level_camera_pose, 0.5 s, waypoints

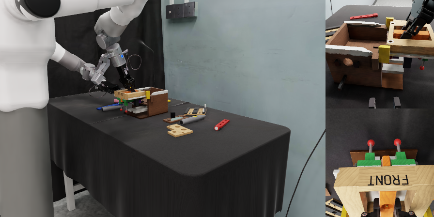R -144 240 1202, 30 92 26, -67 0 75, 20. L -228 277 1342, 73 33 -60, -63 -3 -78, 26. Camera 360, 0 26 97, 100 1 0
R464560550530592526433500575020 L443569585573533440437497422026

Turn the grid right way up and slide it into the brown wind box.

R474559560530592526433500574000 L443569586573533440437497422027
